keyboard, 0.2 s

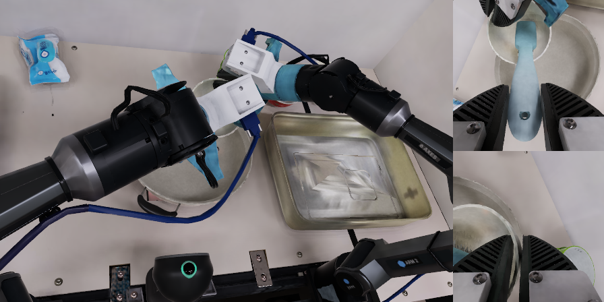R 154 516 501, -50 70 51, 23 -46 86, 9. L 91 471 352, 23 77 60, 59 38 -71, 30. Camera 734, 25 80 54, 95 -30 0

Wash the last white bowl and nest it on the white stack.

R> x9 L> a17 r13 s21 i1 e1 x30
